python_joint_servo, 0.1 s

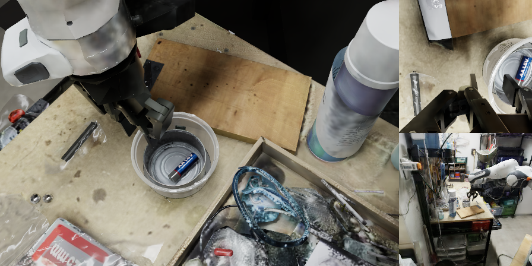R joints -6 37 -8 -79 17 119 10, 734 -111 61, 9 16 -98, 50 85 18, 38. Camera 985 -31 552, -45 0 -89, 0 100 0
arm.servo_j([-0.104, 0.651, -0.131, -1.378, 0.300, 2.077, 0.180])
arm.gripper.move(0.038)

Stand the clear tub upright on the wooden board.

arm.servo_j([-0.104, 0.652, -0.131, -1.376, 0.300, 2.077, 0.180])
arm.gripper.move(0.034)
